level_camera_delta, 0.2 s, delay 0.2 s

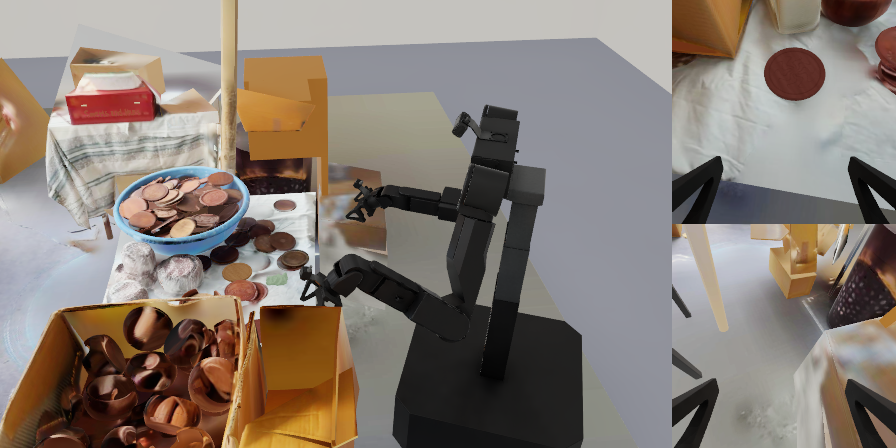R 64 1345 2073, -76 54 35, 33 -15 93, 99. L -76 1160 1291, -69 71 -13, -19 0 98, 99. Base. Camera 1229, 0 56 83, 100 0 0

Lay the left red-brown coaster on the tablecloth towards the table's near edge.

R500500500500500500500 L500500500500500500500 B519500484
